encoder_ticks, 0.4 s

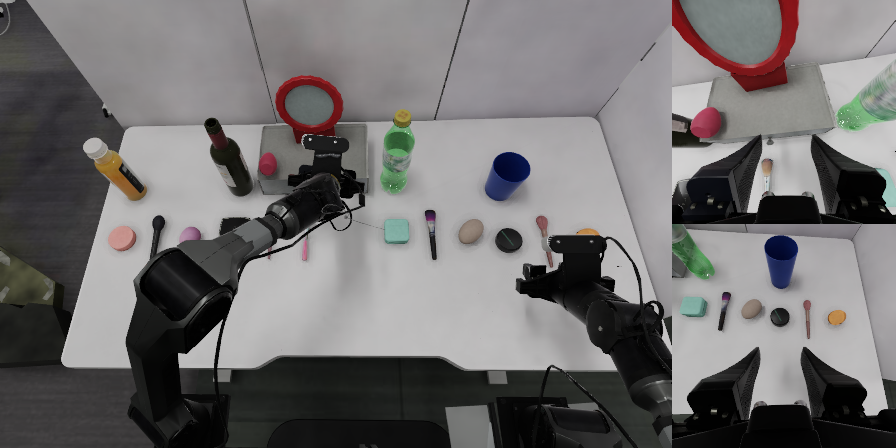R joints -4 59 -27 4 28 -8, 251 -318 141, 61 1 -79, 2 -100 -1, 52. L joints -37 117 -85 46 37 -63, 460 70 113, 64 1 -77, -9 -99 -9, 63. Camera 0 9 854, 43 5 -90, 2 -100 -5
2006,2722,1740,2089,2364,1957,52,1629,3374,1085,2569,2467,1332,63

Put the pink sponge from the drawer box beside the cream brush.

2006,2722,1740,2089,2364,1957,53,1751,3326,1140,2672,2510,1185,63
